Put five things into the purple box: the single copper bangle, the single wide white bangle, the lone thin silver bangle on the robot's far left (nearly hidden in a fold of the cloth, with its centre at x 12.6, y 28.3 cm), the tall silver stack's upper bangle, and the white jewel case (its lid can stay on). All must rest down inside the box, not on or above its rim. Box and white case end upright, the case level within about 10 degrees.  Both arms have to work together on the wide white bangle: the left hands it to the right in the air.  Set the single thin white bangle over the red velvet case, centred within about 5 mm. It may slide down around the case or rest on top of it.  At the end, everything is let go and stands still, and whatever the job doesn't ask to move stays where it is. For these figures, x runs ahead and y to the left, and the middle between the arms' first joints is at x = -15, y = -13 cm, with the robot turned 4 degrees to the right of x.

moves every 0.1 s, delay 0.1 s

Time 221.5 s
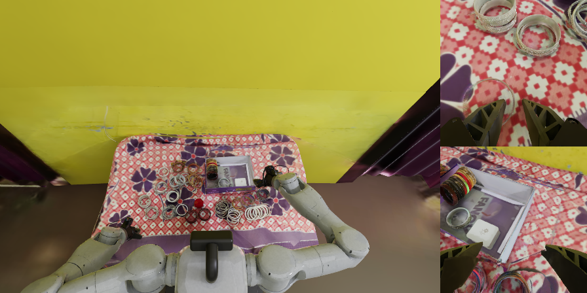C555 R561782400467576556587501550078e618713297 L399815337513589543595500470015e381699254

L499501500500500500491
hold
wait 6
L499493499
L499486499
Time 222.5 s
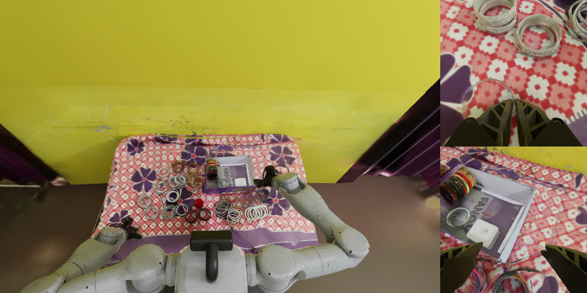C555 R561782400467576556587501550078e618713297 L399815337514589543595500470002e381699255

L502474503
L505467506
L506471508
L506478507
